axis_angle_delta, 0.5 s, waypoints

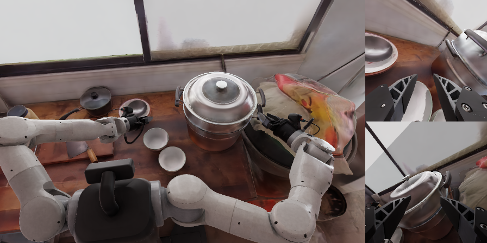R 328 -578 337, 91 36 -20, 22 -84 -49, 64. L 483 -70 193, 56 -65 -51, -38 -75 54, 34. Camera -202 -165 1073, 59 -7 -80, -12 -99 0

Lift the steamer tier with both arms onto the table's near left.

right position: 7.2 -6.0 -2.0; rotation: 0.86 0.31 -0.41 31.2; gripper: 4.7
left position: 2.5 -9.7 10.1; rotation: -0.83 0.18 0.53 29.0; gripper: 4.0
